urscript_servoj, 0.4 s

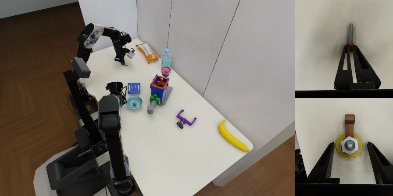R joints 63 115 -63 0 9 -8, 169 85 16, 15 62 -77, 97 -23 0, 61. L joints 9 122 -90 53 -3 63, 365 385 16, 12 -4 -99, -80 -60 -7, 9. Camera -15 -563 831, 34 54 -77, 85 -53 0
servoj([1.0966, 2.0054, -1.1065, -0.0081, 0.1493, -0.1442]) # right
rq_move(96) # right
servoj([0.1624, 2.1368, -1.5705, 0.9245, -0.0541, 1.0942]) # left
rq_move(231) # left

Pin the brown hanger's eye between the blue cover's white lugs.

servoj([1.1010, 2.0083, -1.1094, -0.0119, 0.1505, -0.1442]) # right
rq_move(200) # right
rq_move(255) # left
